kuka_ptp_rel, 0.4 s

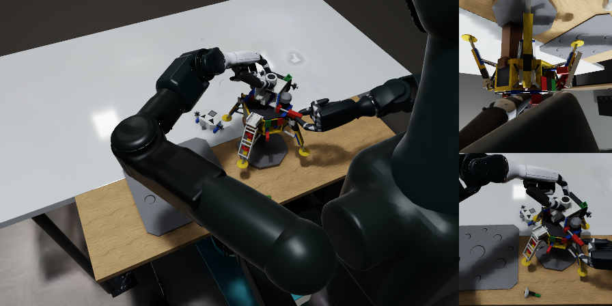R joints -56 -62 75 -29 -129 0 -9, 390 -81 207, 69 55 -48, -62 79 1, 11, tips -32 66 213, -23 95 206, -28 67 143, -46 80 131, -69 89 130. L joints -80 35 -66 14 -21 2 -25, 472 -46 276, -30 -74 -60, 90 -43 7, 28, tips 7 69 218, 1 117 214, 16 73 153, 34 84 140, 58 94 142. Camera -140 383 901, 56 -28 -78, -45 -89 0

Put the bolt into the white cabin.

R: PTP_REL {A1 -0.79, A2 1.21, A3 -0.11, A4 1.47, A5 0.50, A6 -0.29, A7 -0.44}
R: GRIP(0.0)
L: PTP_REL {A1 -0.06, A2 -0.09, A3 0.03, A4 0.37, A5 0.01, A6 -0.25, A7 -0.14}
L: GRIP(0.0)
